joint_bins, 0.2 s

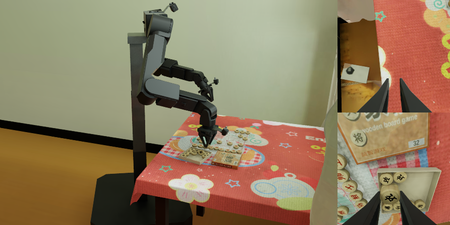R joints 16 43 7 -93 -59 -45 65, 322 -456 68, -1 -1 -100, -66 -75 2, 27. L joints 7 -27 -44 99 25 10 -51, 472 104 111, 47 -31 -83, -54 -84 0, 16. Torso joints 0. Base. Camera -40 -1969 797, 11 93 -34, 99 -11 0

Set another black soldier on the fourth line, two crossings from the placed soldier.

95 117 158 128 144 116 140 57 128 128 128 128 128 128 128 41 128 128 128 128
